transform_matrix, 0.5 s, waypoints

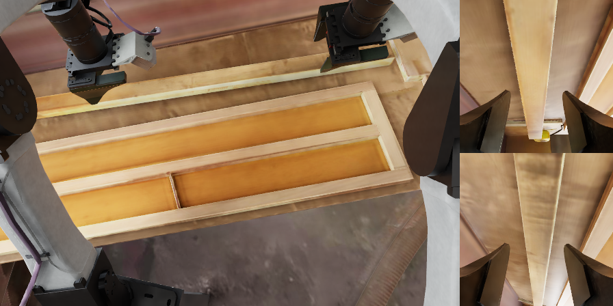R 519 -54 63, 24 9 -97, -92 -30 -25, 65. L 375 389 66, -3 0 -100, -95 -32 2, 62. Camera 56 -5 572, 39 17 -91, 20 -98 -10
right matrix: 0.309 -0.921 0.238 0.519 -0.951 -0.296 0.089 -0.054 -0.011 -0.254 -0.967 0.063; gripper: 0.065
left matrix: 0.322 -0.946 -0.027 0.375 -0.947 -0.322 0.004 0.389 -0.013 0.024 -1.000 0.066; gripper: 0.062

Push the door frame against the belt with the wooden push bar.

right matrix: 0.311 -0.922 0.232 0.517 -0.950 -0.299 0.085 -0.054 -0.009 -0.247 -0.969 0.041; gripper: 0.064
left matrix: 0.330 -0.944 -0.019 0.379 -0.944 -0.330 0.009 0.391 -0.014 0.015 -1.000 0.045; gripper: 0.061
